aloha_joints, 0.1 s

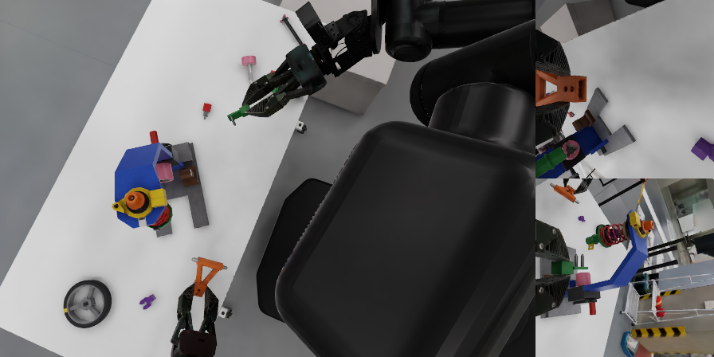R joints 61 -45 -28 -135 -47 9 30, 299 -217 301, 62 70 -36, 67 -71 -23, 16. L joints 33 43 -1 -103 163 25 39, 269 189 118, 35 -71 -61, 90 8 42, 30. Camera 161 16 958, 7 -16 -98, -93 -38 0
[0.568, 0.743, -0.013, -1.801, 2.842, 0.432, 0.686, 0.31, 1.065, -0.782, -0.493, -2.350, -0.817, 0.157, 0.531, 0.16]

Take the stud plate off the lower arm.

[0.515, 0.650, -0.026, -1.793, 2.825, 0.305, 0.708, 0.00, 1.065, -0.782, -0.493, -2.350, -0.817, 0.157, 0.531, 0.00]
